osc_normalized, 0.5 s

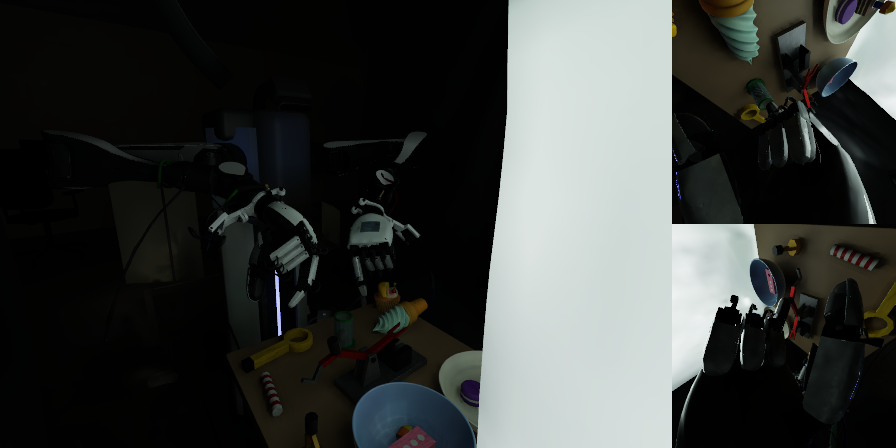R 384 -177 177, 10 7 -99, -88 -46 -12, 54, tips 48 112 64, 49 33 71, 27 74 -2, 39 71 -18, 48 69 -36. L 316 62 112, -24 -33 -91, 80 -60 1, 76, tips 29 -131 64, 35 -25 75, 25 -74 9, 40 -72 -4, 57 -69 -15. Camera 821 -345 411, -81 53 -25, 55 84 0

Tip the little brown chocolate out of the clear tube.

[-0.082, 0.302, -0.014, -0.307, -0.246, 0.238, -0.24, 0.000, 0.000, 0.000, 0.000, 0.000, 0.000, 0.000, 0.000, 0.000, 0.000, 0.000, 0.000, 0.000, 0.000, 0.000, -0.086, 0.326, -0.052, -0.167, -0.021, -0.157, -0.67, 0.000, 0.000, 0.000, 0.000, 0.000, 0.000, 0.000, 0.000, 0.000, 0.000, 0.000, 0.000, 0.000, 0.000, 0.000]
